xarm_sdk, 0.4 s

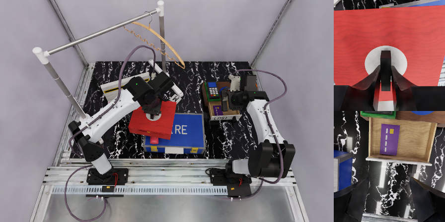R 311 -305 158, 52 9 -85, 15 -99 -1, 67. L 232 72 245, 41 -7 -91, -22 -98 -2, 14. Camera -171 12 947, 50 0 -86, 0 -100 0
right.set_servo_cartesian([311.3, -305.5, 158.4, -179.2, -31.6, 8.3])
right.set_gripper_position(668)
left.set_servo_cartesian([232.2, 72.2, 244.5, -178.5, -24.3, -13.2])
left.set_gripper_position(144)

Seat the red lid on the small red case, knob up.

right.set_servo_cartesian([311.2, -305.4, 158.5, -179.3, -31.6, 8.4])
right.set_gripper_position(676)
left.set_servo_cartesian([232.2, 124.7, 241.8, -180.5, -25.8, -9.1])
left.set_gripper_position(0)
